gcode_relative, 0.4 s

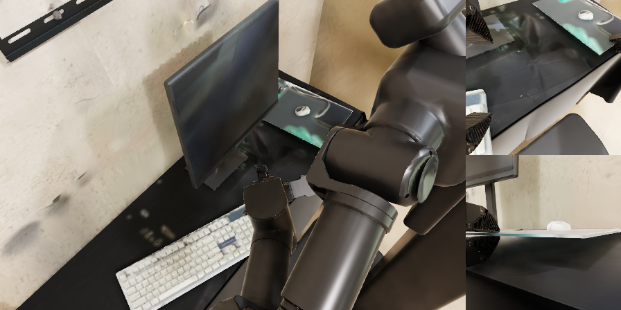R 233 -283 34, 86 50 -12, -13 -2 -99, 4. L 230 124 170, 27 -48 -83, -72 47 -51, 85. Camera -27 570 1062, 38 -44 -82, -77 -63 -2

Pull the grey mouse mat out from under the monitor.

T1 G91 G1 X0.7 Y0.6 Z0.6 A-5.4 B7.8 C0.0 S15.3
T2 G91 G1 X-47.4 Y38.0 Z-74.3 A21.5 B4.2 C-15.2 S85.9
